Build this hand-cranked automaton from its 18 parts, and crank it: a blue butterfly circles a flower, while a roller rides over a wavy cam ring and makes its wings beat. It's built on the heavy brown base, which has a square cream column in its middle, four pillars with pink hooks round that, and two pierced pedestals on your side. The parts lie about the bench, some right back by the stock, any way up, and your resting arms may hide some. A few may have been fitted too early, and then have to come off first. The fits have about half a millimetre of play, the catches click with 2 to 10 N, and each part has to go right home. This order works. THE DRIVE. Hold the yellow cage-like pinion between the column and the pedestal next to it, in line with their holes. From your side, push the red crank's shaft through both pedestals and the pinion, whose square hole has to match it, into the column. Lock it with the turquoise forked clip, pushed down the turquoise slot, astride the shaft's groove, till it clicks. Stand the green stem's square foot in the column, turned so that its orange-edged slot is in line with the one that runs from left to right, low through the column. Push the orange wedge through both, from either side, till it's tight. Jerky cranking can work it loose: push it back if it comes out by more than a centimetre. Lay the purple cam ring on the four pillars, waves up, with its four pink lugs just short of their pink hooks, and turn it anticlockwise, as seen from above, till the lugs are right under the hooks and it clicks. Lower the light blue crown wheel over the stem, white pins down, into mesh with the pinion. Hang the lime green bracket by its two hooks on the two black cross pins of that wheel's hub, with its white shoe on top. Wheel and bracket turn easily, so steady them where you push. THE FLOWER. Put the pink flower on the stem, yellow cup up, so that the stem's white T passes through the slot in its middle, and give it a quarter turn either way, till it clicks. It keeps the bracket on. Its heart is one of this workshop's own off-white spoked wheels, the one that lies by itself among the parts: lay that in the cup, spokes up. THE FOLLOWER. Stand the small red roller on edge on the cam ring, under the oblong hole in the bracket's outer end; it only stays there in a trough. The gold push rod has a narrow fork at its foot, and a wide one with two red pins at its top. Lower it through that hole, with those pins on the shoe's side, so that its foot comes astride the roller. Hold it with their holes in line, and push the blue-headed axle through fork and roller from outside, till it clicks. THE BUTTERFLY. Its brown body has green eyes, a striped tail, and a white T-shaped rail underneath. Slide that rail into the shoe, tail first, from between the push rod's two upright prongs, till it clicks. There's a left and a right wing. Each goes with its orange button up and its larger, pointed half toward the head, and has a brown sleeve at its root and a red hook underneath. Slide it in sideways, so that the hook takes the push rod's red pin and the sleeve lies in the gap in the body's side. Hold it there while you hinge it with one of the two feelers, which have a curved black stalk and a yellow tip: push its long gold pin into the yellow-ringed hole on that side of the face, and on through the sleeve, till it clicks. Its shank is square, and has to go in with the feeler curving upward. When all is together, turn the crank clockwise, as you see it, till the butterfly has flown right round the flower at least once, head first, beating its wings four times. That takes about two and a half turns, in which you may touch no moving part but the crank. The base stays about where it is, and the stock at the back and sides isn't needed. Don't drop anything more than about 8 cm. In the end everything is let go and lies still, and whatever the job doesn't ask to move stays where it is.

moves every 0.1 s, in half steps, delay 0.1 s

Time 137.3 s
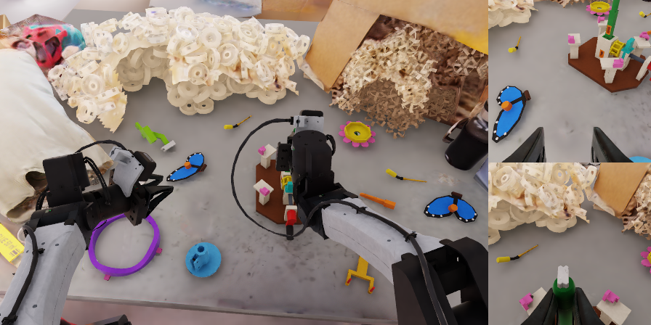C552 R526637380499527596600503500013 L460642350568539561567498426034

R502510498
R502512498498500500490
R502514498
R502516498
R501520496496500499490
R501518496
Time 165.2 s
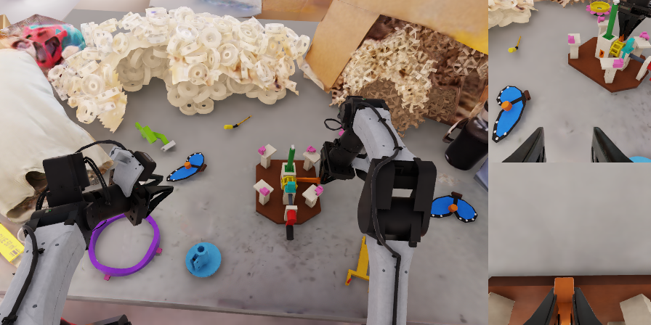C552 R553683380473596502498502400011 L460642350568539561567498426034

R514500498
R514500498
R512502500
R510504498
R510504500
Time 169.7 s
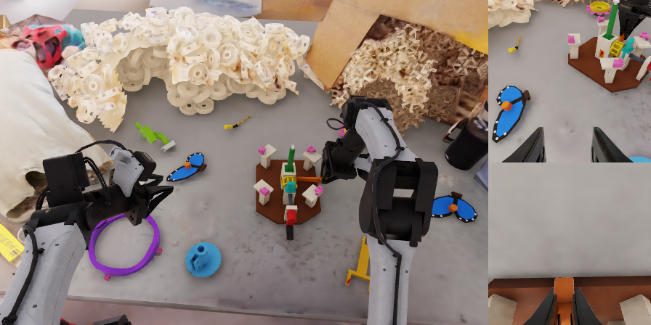C552 R554683380473596502497502400011 L460642350568539561567498426034

R491498497
R491498497
R489498498
R488498498
R487498496
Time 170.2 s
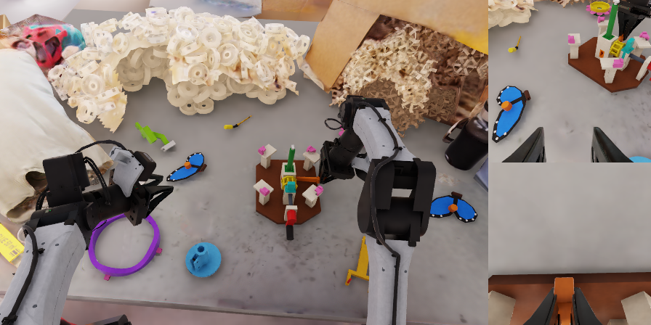C552 R552683381473596502497502400011 L460642350568539561567498426034

R489498496
R493498497
R495498495
R497498494
R497496496
R497496496
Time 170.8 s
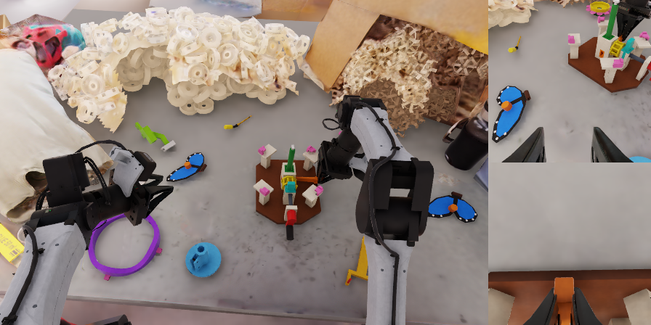C552 R551684381474596502497501400011 L460642350568539561567498426034

R497496496
R497496496
R497494496
R498490498
R498488498
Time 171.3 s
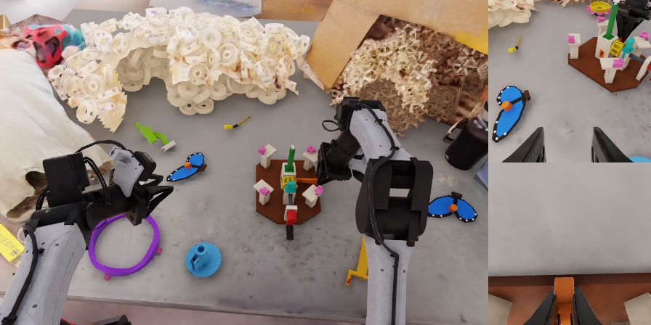C552 R551685380474596502497501400011 L460642350568539561567498426034

R500488498
R500488498
R500488498
R500488498
R500490498
R500494498
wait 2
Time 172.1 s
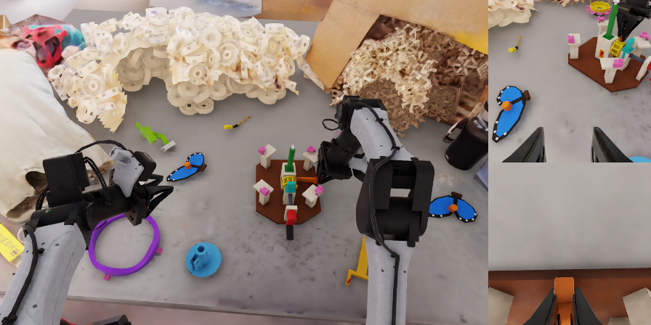C552 R551684380474596503497502400011 L460642350568539561567498426034

hold
R491498497498498500505
R484498499
R475498498
R467498499
R463498498
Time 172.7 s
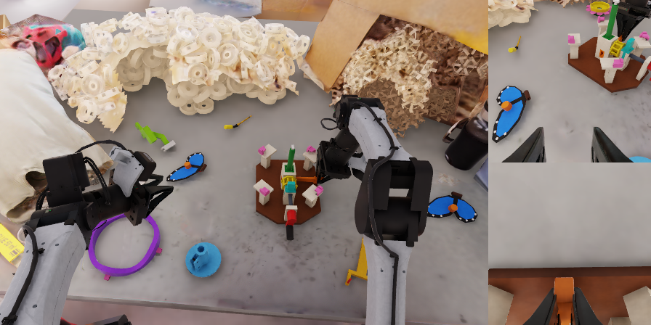C552 R550683381475597502498502400011 L460642350568539561567498426034

R461498498
R463498498
R464498500497500505500
R461498498495500505500
R459498499495500505500
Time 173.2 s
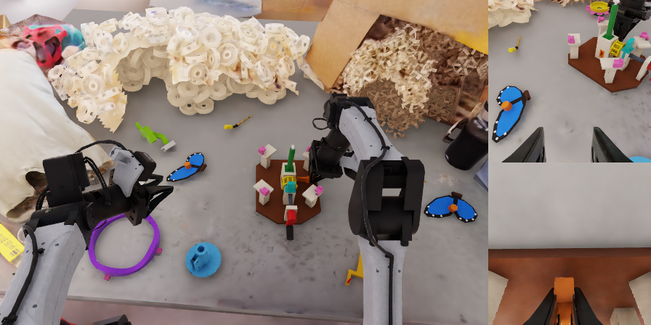C552 R546683381478598502498502400011 L460642350568539561567498426034

R451498498496498511500
R443500499496496515500
R435500499497494519500
R431498497498494523500
R426498496498492525500
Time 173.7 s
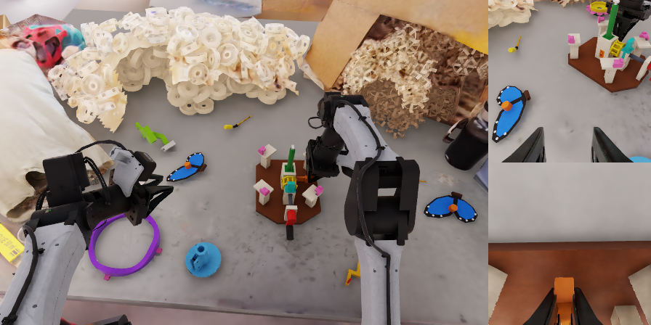C552 R544682381481598502498501400011 L460642350568539561567498426034

R424496494496492527500
R418496493497490529500
R412494493497490529500
R407492491497488531500
R401492492497488533500
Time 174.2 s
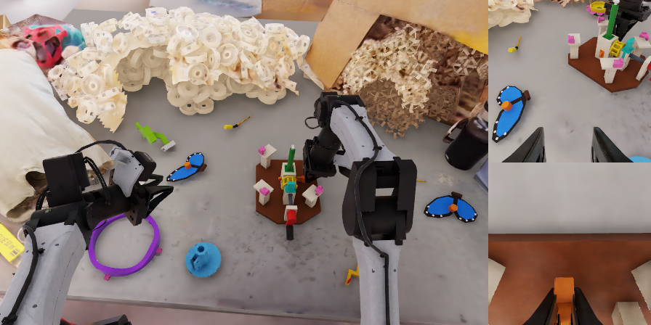C552 R542682381481598502498501400011 L460642350568539561567498426034

R403492492497488533500
R399490491496486535500
R395490489496486535500
R393490490496484537500
R387488489496484537500
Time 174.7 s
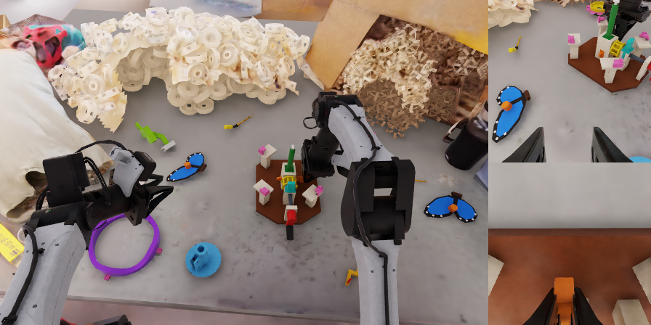C552 R542682381481598502499501400011 L460642350568539561567498426034

R383488489496484539500
R378488488497482541500
R380488488497482541500
R382488487497482541500
R382488487497482541500
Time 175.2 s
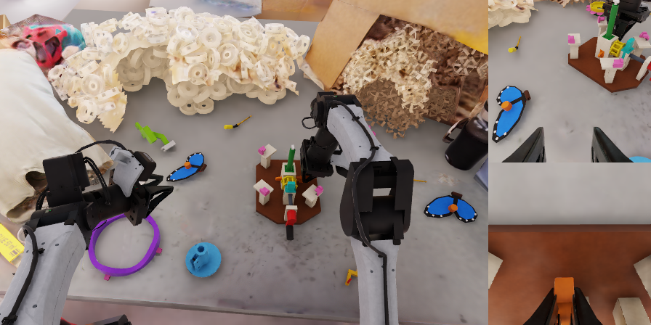C552 R541682381481598502499501400011 L460642350568539561567498426034

R382488487497482541500
R382488487497482541500
R382488487497482541500
R382488487497482541500
R382488487497482541500
R376490488497482543500
R368490486495482545500
R368490486495482543500
R364492486495482545500
R358494485496482547500
R354494486496482547500
R356494486496482547500
R356494486496482547500
R356494486496482547500
R356494486496482547500
R356494486496482547500
R356494486496482547500
R356494486496482547500
R356494486496482547500
R356494486496482547500
R356494486496482547500
R356494486496482547500
R356494486496482547500
R356494486496482547500
R500500500500500500500
hold
R492500499
R490500500
R482500499499498504490
R473498496499496506490
R467498495500496510490
R459498495500494512490
R450496494498494514490
R442496493499492516490
R434494493499492518490
R426494492499490520490
R419494491498490525490
R411492491498488527490
R403492490499488529490
R395490489499486531490
R387490489497486533490
R380488488498486535490
R374488487498484537490
R368488486498484539490
R364486484499482541490
R360486485497482543490
R353486484497482543490
R353486484497482543490
R353486484497482543490
R353486484497482543490
R353486484497482543490
R353486484497482543490
R353486484497482543490
R353486484497482543490
R353486484497482543490
R353486484497482543490
R353486484497482543490
R353486484497482543490
R353486484497482543490
R353486484497482543490
R500500500500500500490
hold
R492500499
R490500500
R493510497497498507505
R495518493496498513500
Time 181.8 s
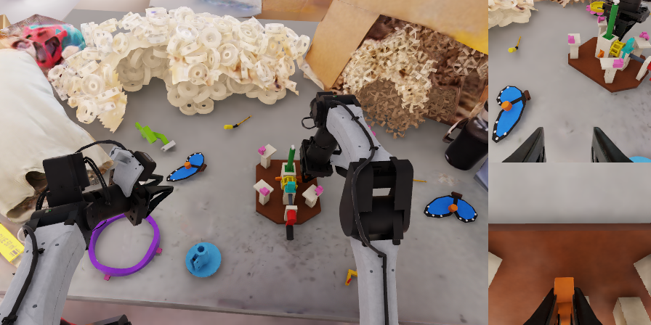C552 R541682381481598502498501400011 L460642350568539561567498426034

R489518496496498515500
R483516497497498517500
R473514498499496516500
R465512500499496518500
R456510501500494522500
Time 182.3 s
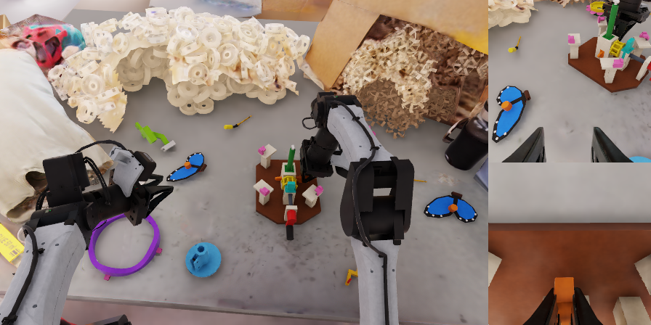C552 R541682381480598502499501400011 L460642350568539561567498426034

R444508503502494524500
R434506503503492528500
R424504505503492532500
R424504505503492532500
R418502506504490534500
R412502507504490536500
R406500508504490538500
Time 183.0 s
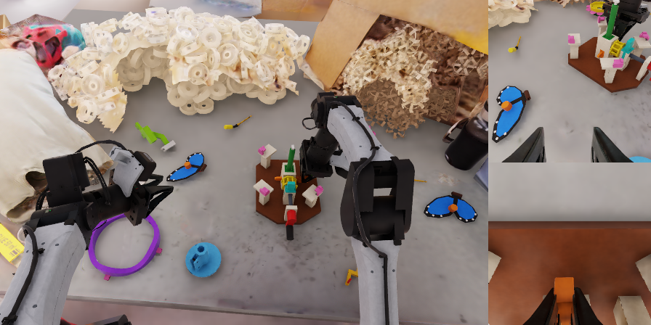C552 R540683381479598502499502400011 L460642350568539561567498426034

R404498508504488538500
R398498507505488540500
R394496508505488542500
R388496509505486544500
R388494509505486544500
R388494507505486542500
R390494506505488542500
R390496506505488542500
R390496506505486542500
R389496504503486542500
R390494506505486542500
R390494506505486542500
R392500506503488542500
R391506504503488540500
R395512503501488540500
R395516501498488539500
R395516501498488539500
R395516501500488538500
R395516503500488538500
R395516503500488538500
R395516501500488538500
R395516501500488538500
R395516501500488538500
R395516501500488538500
R415512500499490531490
R431510499500492524490
R441508500499494520490
R442508504501494520490
R450506502501494518490
R458506503500494514490
R462504502502496512490
R462504502502496512490
R462504502500496512514
R462504502502496512509
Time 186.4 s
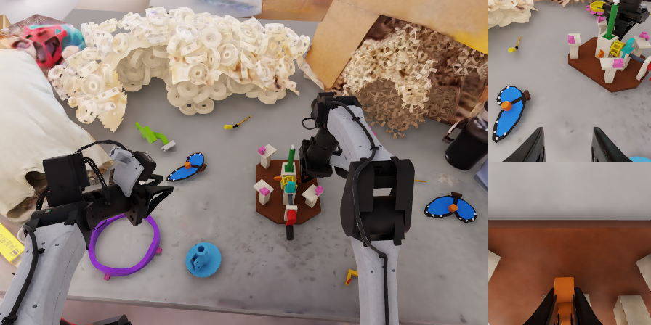C552 R540683381479598502499502400012 L460642350568539561567498426034

R462504502502496512506
R485506509503498508500
R487508506501498508500
R487508506501498508500
R487508506501498508500
R493506505501500506500
R499504506502500502500
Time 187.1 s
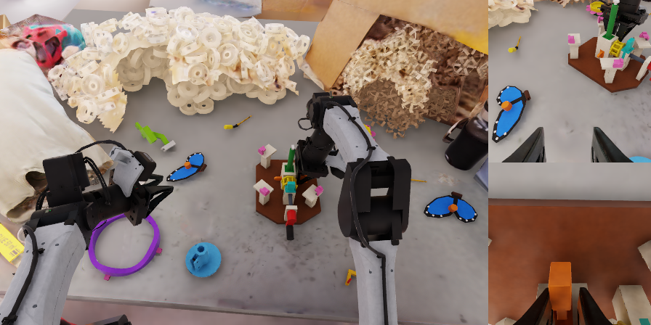C552 R537682381477597501500501400019 L460642350568539561567498426034

R503504506
R507504505502500498500
R511504504
R511504506
R509504507
R509504507
R509504505
R509504507
R511504504
R509504505
R509504505
R509504505
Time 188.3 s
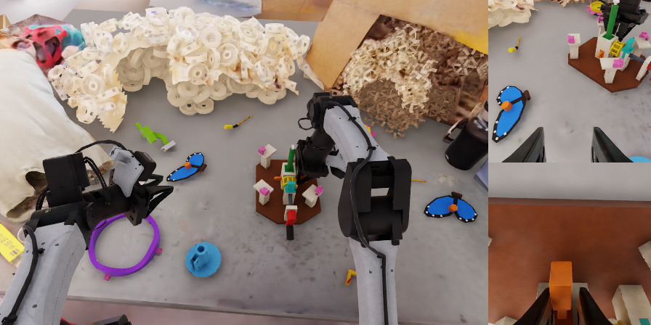C552 R537682381476597502501502400019 L460642350568539561567498426034

R509504505
R509504503
R509504503
R509504503
R508504501
R508504501
R506504501
R506504501
R504502501
R504502501
R504502501
R504504499
R502506498
R501506496
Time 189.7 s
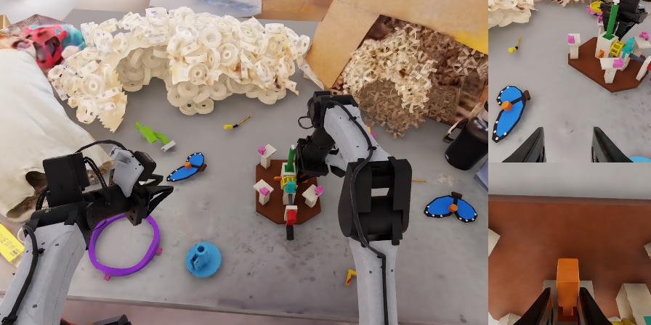C552 R537682382476597503501503400019 L460642350568539561567498426034

R501506496
R502506498
R502496498 L492512499489490498500
R502486498 L484524499477480498500
R502472498500500500500 L477536496467472495500
R504462497 L474544492461466496500
R508454497 L472548489457462497500
R512450496 L467550487457458497500
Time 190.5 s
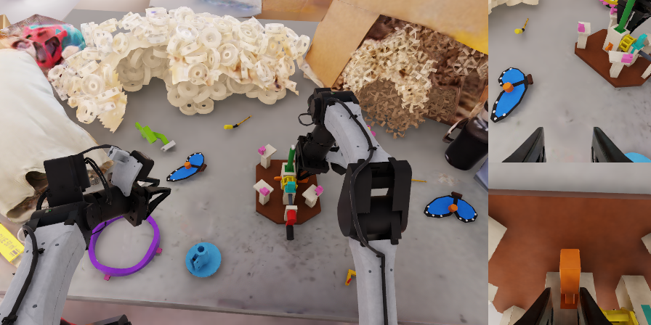C552 R537677383476597504501505400019 L457646350561548564577486437034

R518452489498496502500 L465550484457456497500
R525456482497494505500 L463550482457456497500
R541462477502480510500 L464550478457456497500
R551466475506470513500 L462550476459454499500
R557466474515460518500 L461548472459454499500
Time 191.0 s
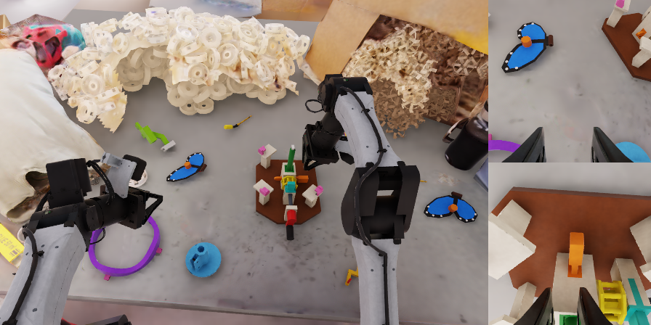C552 R543670383474596505506507400019 L450654349546562564589473463034

R554456473521454519500 L461548470462452500500
R549440476532450519500 L460546468462452500500
R542424483542450519500 L458546466464452502500
R537422482546450519500 L459544462464452502500
R537428482545450517500 L459544460464450504500
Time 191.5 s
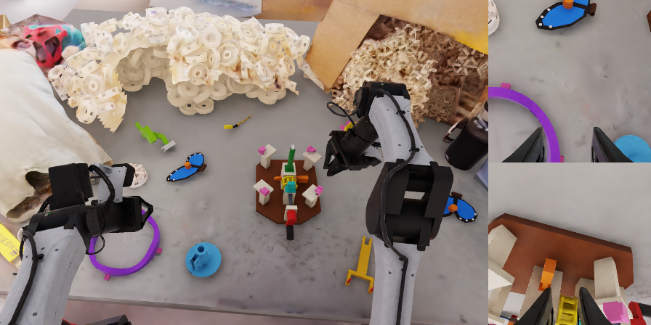C552 R554668377462592506528517406019 L443661345529574560595468494034

R537434482547452514500 L456542457466450504500
R537438480549452514500 L456540455466448506500
R534440474551452512500 L455538451469448507500
R535436476555454511500 L455536449469448507500
R530436475556456509500 L453534447469448509500
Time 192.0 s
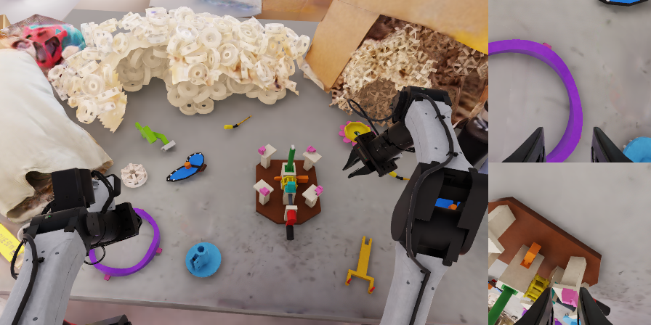C552 R564662371452587513547538421019 L436666339511585552592471526034

R529436477558456507500 L452532445469448511500
R526438475560458504500 L452528445472448513500
R526438473559458502500 L454524443474448514500
R524440472561460500500 L456520444478452514500
R522440472562460498500 L461518446480456513500
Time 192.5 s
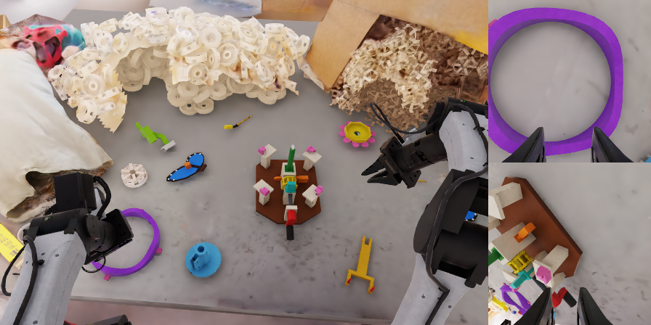C552 R571657364445580524560558445019 L428670332494591541582481554034

R519444470562462496500 L463516447480460513500
R517444471564464495500 L463516449480460515500
R517444471564464493500 L463514449480460515500
R515444469565466491500 L461512448483462517500
R513446469565468489500 L461524452485466517500
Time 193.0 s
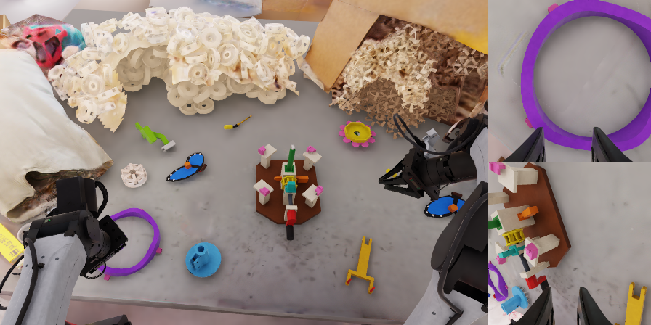C552 R577652356441573535569568475019 L422671326481593531569490572034

R509446468565468487500 L461534458484468515500
R509446470566470485500 L467542471488478512500
R507448470566470483500 L467542487491484510500
R505452469566472481500 L475528494495490509500
R505452469565474479500 L479514497497492509500
